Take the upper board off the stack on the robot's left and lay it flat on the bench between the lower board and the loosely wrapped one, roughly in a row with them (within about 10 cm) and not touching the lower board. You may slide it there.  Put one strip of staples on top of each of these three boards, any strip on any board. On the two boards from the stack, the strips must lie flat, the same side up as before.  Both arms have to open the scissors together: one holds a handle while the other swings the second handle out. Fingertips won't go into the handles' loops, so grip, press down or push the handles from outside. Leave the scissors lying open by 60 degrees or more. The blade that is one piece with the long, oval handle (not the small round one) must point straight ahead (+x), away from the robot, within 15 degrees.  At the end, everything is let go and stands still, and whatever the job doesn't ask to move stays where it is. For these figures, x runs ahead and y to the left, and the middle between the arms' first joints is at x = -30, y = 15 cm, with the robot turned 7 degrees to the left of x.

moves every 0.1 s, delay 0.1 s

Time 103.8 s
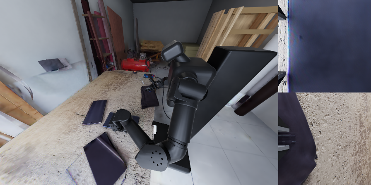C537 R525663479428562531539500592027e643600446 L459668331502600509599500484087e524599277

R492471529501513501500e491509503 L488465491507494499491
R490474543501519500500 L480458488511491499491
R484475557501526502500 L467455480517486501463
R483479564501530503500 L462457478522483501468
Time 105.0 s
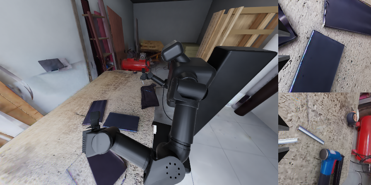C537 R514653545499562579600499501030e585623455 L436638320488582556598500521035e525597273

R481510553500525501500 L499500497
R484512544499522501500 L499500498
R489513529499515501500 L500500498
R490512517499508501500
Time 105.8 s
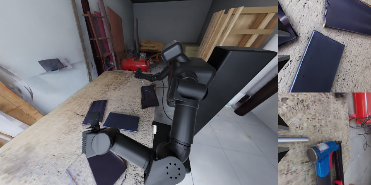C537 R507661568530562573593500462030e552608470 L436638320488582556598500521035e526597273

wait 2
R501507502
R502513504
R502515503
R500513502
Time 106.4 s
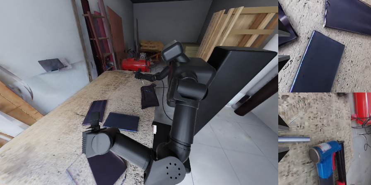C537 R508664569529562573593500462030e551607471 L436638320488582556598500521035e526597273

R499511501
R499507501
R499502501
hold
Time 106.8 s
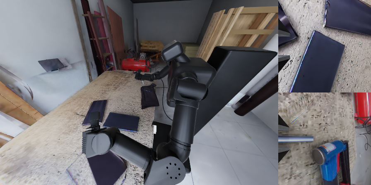C537 R508668570530562572592500462030e549604472 L436638320488582556598500521035e526597273

R499500499501499499470
R499500499501499499470
R500501499500500500481
R500501499500500500489
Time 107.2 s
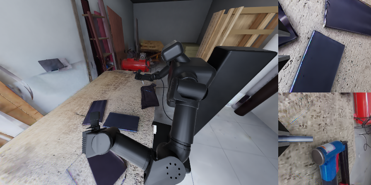C537 R508668570530562573593500462013e549604472 L436638320488582556598500521035e526597273

R499501499500500500489
R499501499500500500488
R500501499
hold
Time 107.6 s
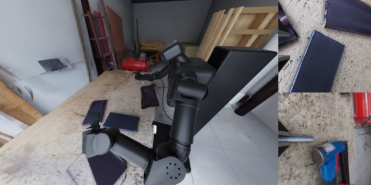C537 R508668570530561573593500462013e549604472 L436638320488582556598500521035e526597273

hold
hold
hold
R499490493500498500490
R497480487500496500490
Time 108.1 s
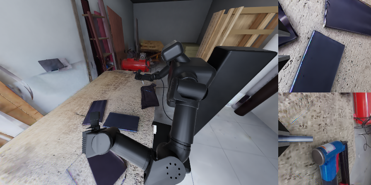C537 R508668569529562573593500463013e550606471 L436638320488582556598500521035e526597273

R494474472501490500490
R492474458501485500490
R490479443501482500490
R490482438502480500490
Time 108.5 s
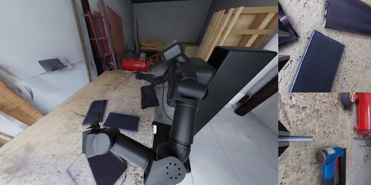C537 R504659555517563576598500478013e563617461 L436638320488582556598500521035e526597273

R488485435501479500490e548517480
R489488434501479500490e546511488
R488489435502479500490
R488492433501479499490
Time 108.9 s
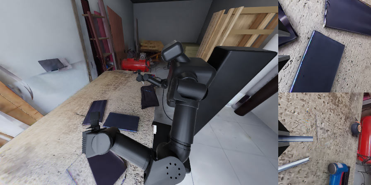C537 R498653529493562578600501508013e580624452 L436638320488582556598500521035e526597273

R487493432501478500490
R487493433501478500490e530499500
R487494432500479500490e526498505
R487494433501478500490
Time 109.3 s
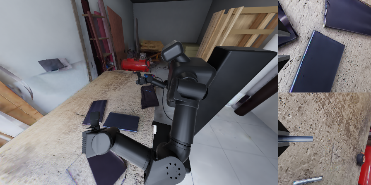C537 R492650501470562572593501538013e592625448 L436638320488582556598500521035e526597273

R486496432501478500490
R487496433501478500490
R486496432501478500490
R486496432501479500490
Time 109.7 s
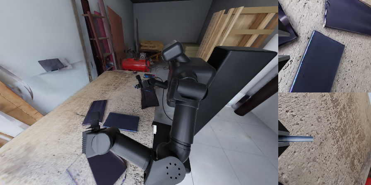C537 R486649473449562560576500565013e597624449 L436638320488582556598500521035e526597273

R485497431500478500490
R484496432500478501490e491500508
R485497434501479501490e486500509
R485498433501478501490
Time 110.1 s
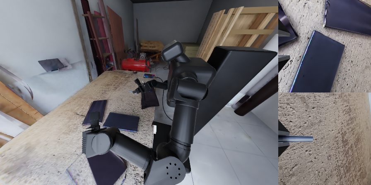C537 R480649445434563541553500585013e595624450 L436638320488582556598500521035e526597273

R485499432501478501490
R485499433501479501490
R484500432500479501490
R484501433500479501490
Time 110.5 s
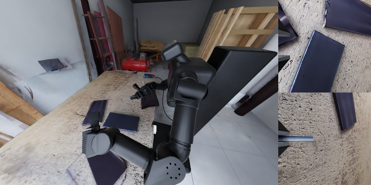C537 R475650416424563518524500597013e587625449 L436638320488582556598500521035e526597273

R484502433501479501490
R484503433501479502490
R484505433500479502490
R485507434501479501490
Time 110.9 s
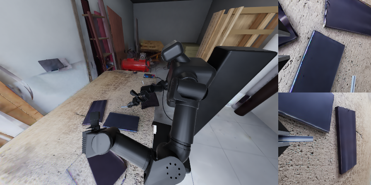C537 R469653388422562494493501600013e574624446 L436638320488582556598500521035e526597273

R486509442501481501490e461491492
R487510449501483501490e463489492
R489512465501488501490
R491511474501492502490
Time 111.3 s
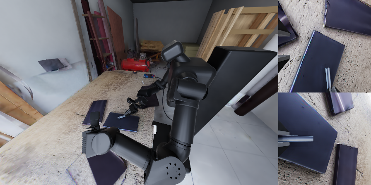C537 R464658365426562474467501595013e561621442 L436638320488582556598500521035e526597273

R495511487501496501490
R498509494
R498504499e492496506
Re493496507
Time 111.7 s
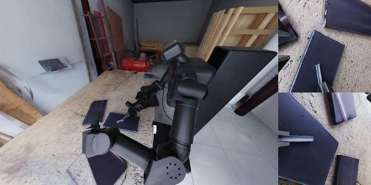C537 R463662359428562470463501593013e557620440 L436638320488582556598500521035e526597273

R497500504
R498500503
R498500503
R499500503
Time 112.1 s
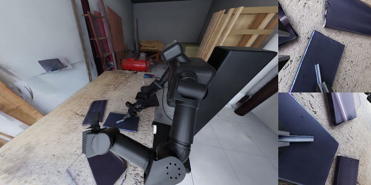C537 R463663359428562470462501593013e556619441 L436638320488582556598500521035e526597273

R499500502
hold
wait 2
R500500501500500501518
R500500501500500500518
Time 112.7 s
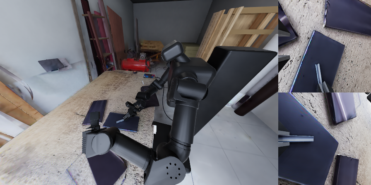C537 R462663360427562470462500593014e556619441 L436638320488582556598500521035e526597273

R500500500500500500515
R500499498500500500505
hold
hold
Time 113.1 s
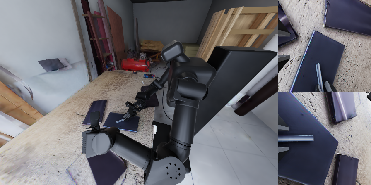C537 R462663360427562471462500593030e556619441 L436638320488582556598500521035e526597273

hold
R502491507500502500500
R504482514500504500500
R507480531500508499500
R511482544500512499500
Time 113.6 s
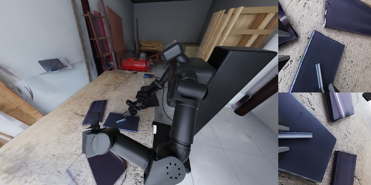C537 R464658364426562474466500594030e558620443 L436638320488582556598500521035e526597273

R515486556500515499500
R518489560499517498500e531505526
R519493564500518498500e533503525
R518494564500517498500
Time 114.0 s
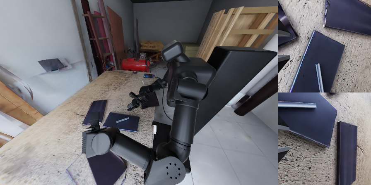C537 R470652386423564491488500599030e569622452 L436638320488582556598500521035e526597273

R519496564499518498500
R518496565500518498500
R520498564500518498500
R519498565500518499500e537498509
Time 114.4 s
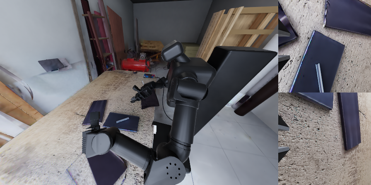C537 R478650412425566510514500599030e582622460 L436638320488582556598500521035e526597273

R520500565499518498500e537497505
R521501566499519498500
R520501566500518498500
R520501565500518498500
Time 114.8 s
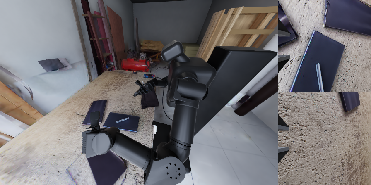C537 R485649438432567528539501592030e596620463 L436638320488582556598500521035e526597273

R519501565499518498500e526496497
R520502565499518498500e524498493
R521502565499519499500
R520502565499519499500
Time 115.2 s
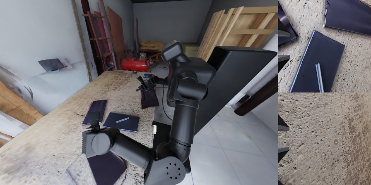C537 R493650464442569543560500580030e605618463 L436638320488582556598500521035e526597273

R520504565499518498500
R520503566500518498500e506501493
R520504566500519499500e502503490
R520505565498519500500
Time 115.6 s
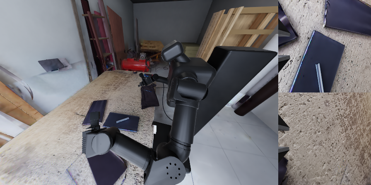C537 R501651489457571556579500562030e608617463 L436638320488582556598500521035e526597273

R520506565498518499500
R520505566499519499500
R519505565499519500500e485505499
R518507564499518500500e481505500
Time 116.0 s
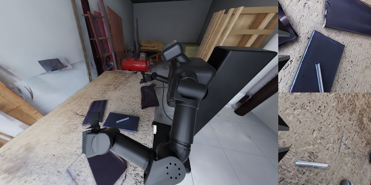C537 R510654515474573563592500539030e606618464 L436638320488582556598500521035e526597273

R515509554499516500500
R513509547499514500500
R508511533499509501500
R505510523500506501500
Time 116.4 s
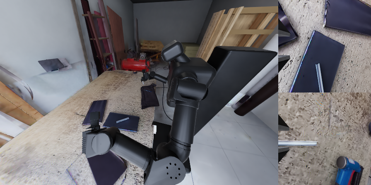C537 R516659535487574566598500519030e600619465 L436638320488582556598500521035e526597273

R503506510
R501501504
R500499502
R500499502
